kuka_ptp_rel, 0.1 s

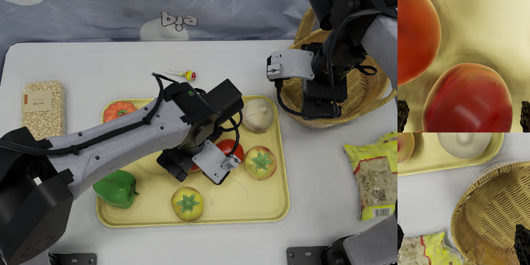R joints 11 102 96 -85 0 -71, 315 -234 171, -2 0 -100, 99 -14 -2, 93. L joints -52 117 87 -59 0 78, 237 -3 42, 1 -1 -100, -76 65 -1, 93. Camera 55 -7 721, 32 -2 -95, -3 -100 1

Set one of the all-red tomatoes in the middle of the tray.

R: GRIP(94.0)
L: PTP_REL {A1 0.01, A2 -0.06, A3 -0.03, A4 0.00, A5 0.00, A6 0.07}
L: GRIP(93.6)
